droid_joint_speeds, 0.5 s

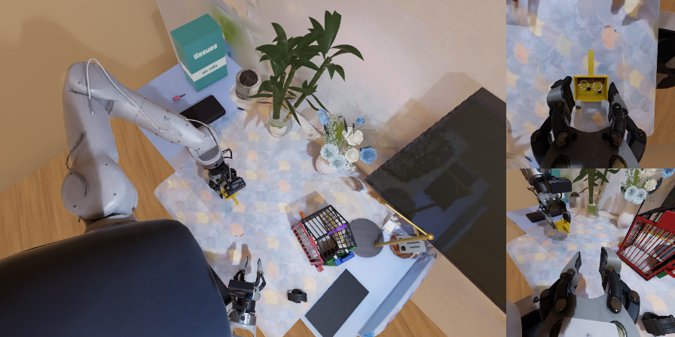R joints -71 -30 9 -124 -65 21 -16, 237 3 173, 56 82 -10, 83 -56 6, 34. L joints 1 -2 30 -119 51 -33 -14, 256 267 111, 10 -51 -85, -98 -18 -1, 61. Camera 230 -11 1020, 15 33 -93, 91 -41 0

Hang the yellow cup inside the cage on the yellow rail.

[0.00, 0.00, 0.00, 0.00, 0.00, 0.00, 0.00, 0.72, -0.11, -0.36, -0.08, 0.03, -0.02, -0.18, -0.06, 0.63]
